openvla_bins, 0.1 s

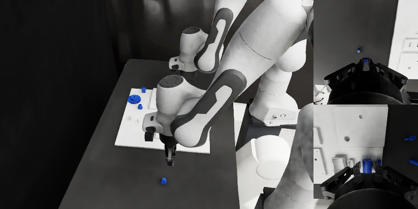R 142 -48 1373, 0 77 64, 9 -64 77, 44. L 49 191 998, 3 78 62, 10 -62 78, 12. Camera 880, 0 -77 -64

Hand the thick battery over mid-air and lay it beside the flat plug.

128 128 128 128 128 128 132 129 135 129 128 128 128 0
